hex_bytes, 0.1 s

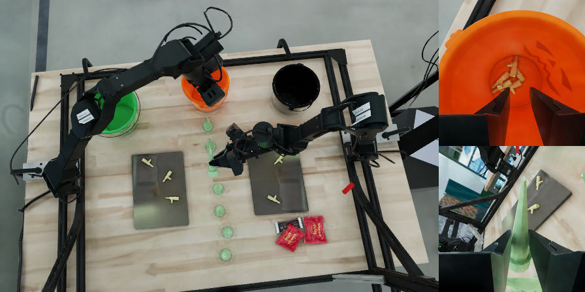R -29 933 197, -93 26 -27, 7 82 57, 17. L -55 929 448, 23 96 16, 58 0 -82, 20. Camera 1035, -1 97 25, 100 1 0

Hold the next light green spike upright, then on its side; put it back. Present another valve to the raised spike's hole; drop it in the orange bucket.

8048018007F18098C3FFF8047F97F1805806802BBF
